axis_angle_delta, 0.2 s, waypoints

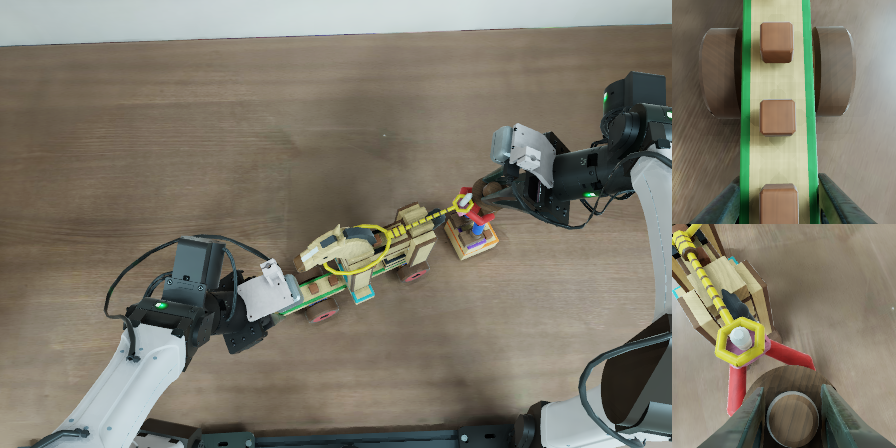R 326 -192 212, 17 69 -70, 97 -24 -1, 24. L 211 120 52, 20 -53 -82, -93 -37 1, 31. Camera 29 31 896, 35 -1 -94, -3 -100 0

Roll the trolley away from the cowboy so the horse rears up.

right position: 0.1 0.0 0.1; rotation: -0.75 -0.22 -0.62 0.4; gripper: 0.0
left position: 0.0 0.2 0.2; rotation: -0.11 -0.99 0.06 1.0; gripper: 0.0
